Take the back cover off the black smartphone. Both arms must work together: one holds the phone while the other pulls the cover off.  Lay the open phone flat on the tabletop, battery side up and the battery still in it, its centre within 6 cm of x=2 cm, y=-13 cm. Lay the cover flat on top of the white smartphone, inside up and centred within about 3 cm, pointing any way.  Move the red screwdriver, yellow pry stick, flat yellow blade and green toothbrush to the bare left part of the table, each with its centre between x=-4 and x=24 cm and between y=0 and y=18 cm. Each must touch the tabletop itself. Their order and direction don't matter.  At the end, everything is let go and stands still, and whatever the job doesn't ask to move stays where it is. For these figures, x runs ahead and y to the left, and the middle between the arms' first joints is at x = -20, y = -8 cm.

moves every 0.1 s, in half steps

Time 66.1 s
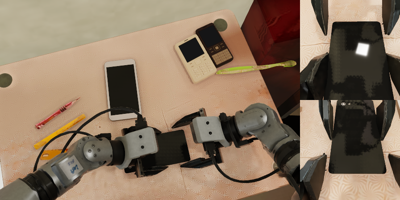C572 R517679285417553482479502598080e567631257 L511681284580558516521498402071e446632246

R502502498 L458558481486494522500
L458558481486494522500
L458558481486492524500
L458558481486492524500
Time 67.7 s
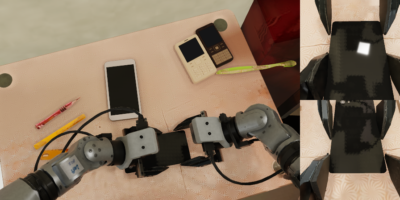C572 R517679285419556483482503598070e569629257 L512681284580558515520498402071e446632246

R498484502505498493490 L456558483486492524500
R497482504505496493490 L454558485486490524500
R495482505505496495490 L454558485486490524500
R493482505505496497490 L451558487488490524500
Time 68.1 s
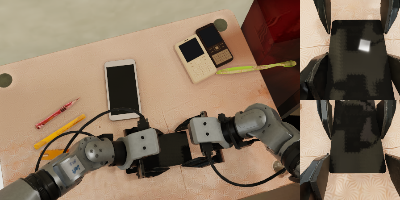C572 R518679285423561483482505598070e572627256 L512681284580558515519498402071e447632246

R493480507507496497490 L451558487488490524500
R493480507507496497490 L451558487488490524500
R493480507506496499490 L451558487486490524500
R493480507506496499490 L450558486486490524500
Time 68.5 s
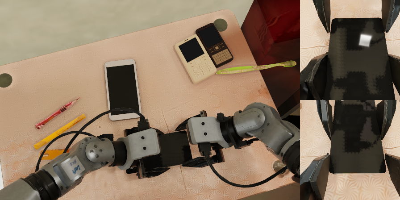C572 R518678285425564484483505598070e573626257 L512681284580558515519498402071e447632246

R491480507506496499490 L450558486486490524500
R491478507506496499490 L450558486486490524500
R491478507506496499490 L450558486486490524500
R491478507506494499490 L450558486486490524500
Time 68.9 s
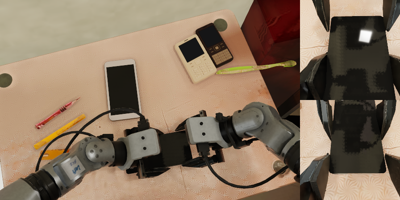C572 R518677285427566484483505598070e574624257 L512681283580558515519498402071e447632246

R491478507506494499490 L450558486486490524500
R491478507506494499490 L449558488486490524500
R491478507506496499490 L451558487486490522500
R491478507506496499490 L451558487486490522500
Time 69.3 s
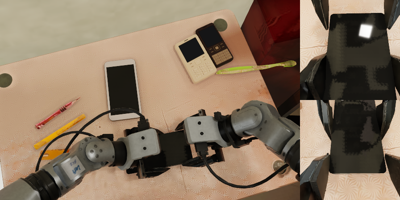C572 R518676285429569484483505598070e574623257 L512681283580558515519498402071e447632246

R491478507506496499490 L449556488486490522500
R489480506506496501490 L451556489488490524500
R489480506506496501490 L451556489488490524509
R491482507506496501490 L449558488486490524500
